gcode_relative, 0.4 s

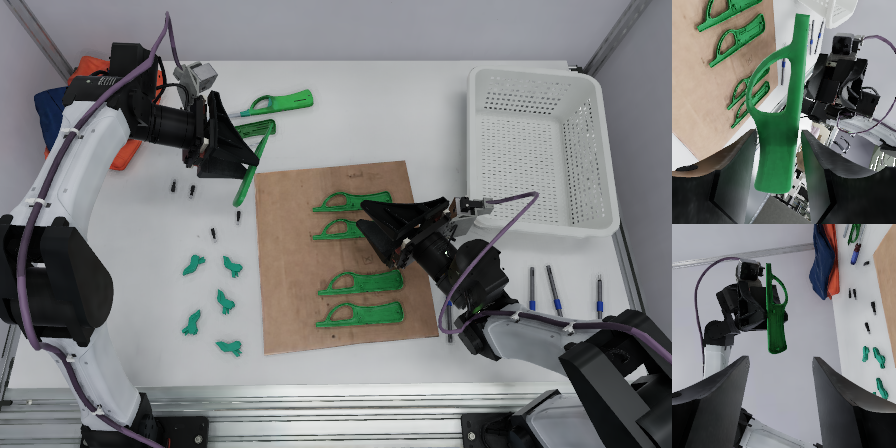R 318 -57 182, 80 60 -7, -13 6 -99, 54. L 397 141 205, 10 -85 -51, 1 -51 86, 33. Camera 10 10 870, 39 -2 -92, -1 -100 1

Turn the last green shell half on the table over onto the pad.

T1 G91 G1 X18.3 Y42.8 Z11.0 A6.6 B-0.1 C4.8 S54.3
T2 G91 G1 X-10.1 Y-50.5 Z3.1 A-3.3 B6.3 C-4.0 S21.7
